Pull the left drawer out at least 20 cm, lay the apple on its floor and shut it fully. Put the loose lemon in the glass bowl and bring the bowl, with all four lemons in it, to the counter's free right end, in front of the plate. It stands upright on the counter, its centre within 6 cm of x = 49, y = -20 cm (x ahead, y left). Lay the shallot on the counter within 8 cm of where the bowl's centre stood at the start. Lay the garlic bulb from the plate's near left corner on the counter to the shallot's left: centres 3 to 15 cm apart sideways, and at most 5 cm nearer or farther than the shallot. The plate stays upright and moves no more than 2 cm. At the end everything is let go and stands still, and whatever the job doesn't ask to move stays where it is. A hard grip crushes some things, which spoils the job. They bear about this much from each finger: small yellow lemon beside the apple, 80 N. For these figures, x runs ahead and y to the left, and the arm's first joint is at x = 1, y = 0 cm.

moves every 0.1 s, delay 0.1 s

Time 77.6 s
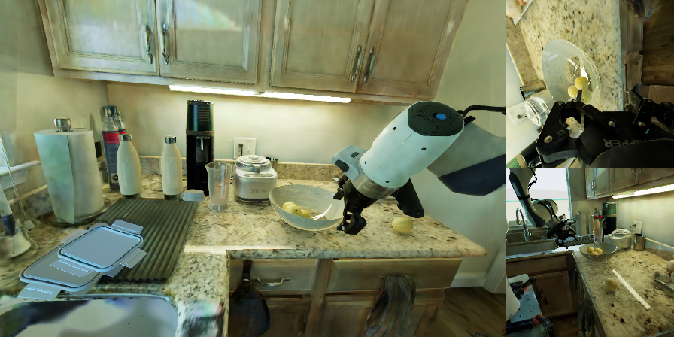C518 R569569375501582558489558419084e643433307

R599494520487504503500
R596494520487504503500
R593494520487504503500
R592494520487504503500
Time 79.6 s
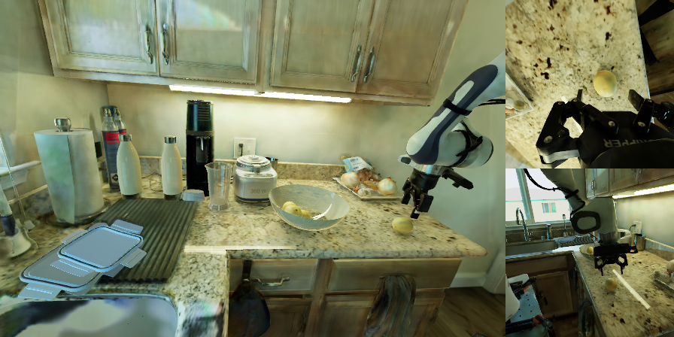C518 R652584412501599513470512405084e646438325

R497500496
R497500496
R498499497
R498499498
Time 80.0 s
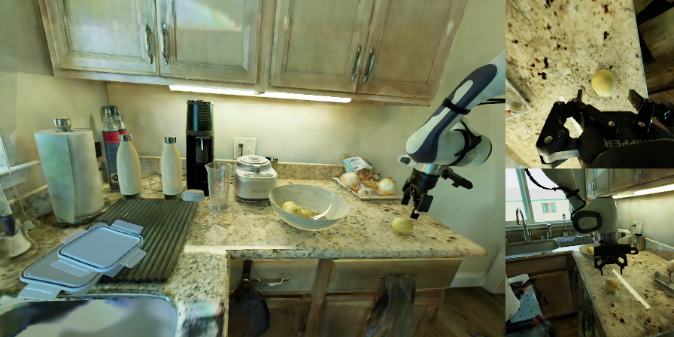C518 R651585412500599511470510405084e646438325

R499498499
R499498499
hold
hold
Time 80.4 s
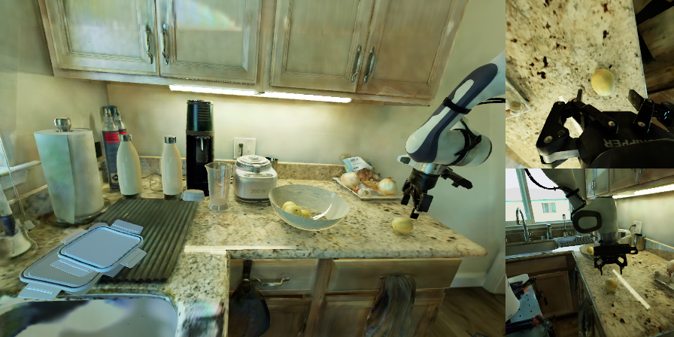C518 R651585412499599510470510405084e647438325

hold
R501500498
R501501498
R501501498
R501501498
R501500499
hold
